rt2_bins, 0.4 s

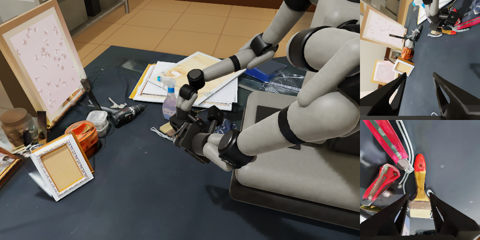R 435 -36 36, 0 -1 -100, 43 90 -1, 47. L 353 250 271, 67 -49 -55, -70 -18 -69, 60. Camera 199 784 814, 22 -73 -64, -96 -29 0

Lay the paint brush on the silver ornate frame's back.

0 127 128 119 128 128 128 122 128 128 128 128 128 128 86
